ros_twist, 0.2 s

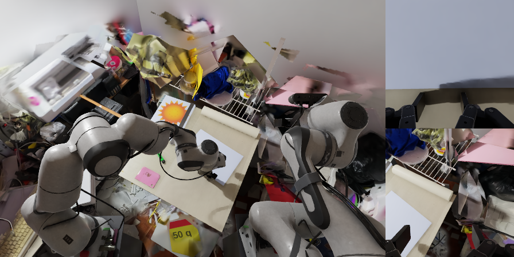R 348 -451 406, 49 -2 -87, -2 -100 1, 88. L 279 -137 10, 2 -1 -100, -63 -78 0, 55. Camera -112 -42 1116, 53 -3 -85, -2 -100 2

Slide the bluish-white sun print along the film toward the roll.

right_twist: {linear: {x: 0.000, y: 0.000, z: 0.000}, angular: {x: 0.00, y: 0.00, z: 0.00}}
right_gripper: {position: 0.088}
left_twist: {linear: {x: 0.012, y: -0.016, z: -0.002}, angular: {x: 0.02, y: 0.02, z: 0.08}}
left_gripper: {position: 0.056}
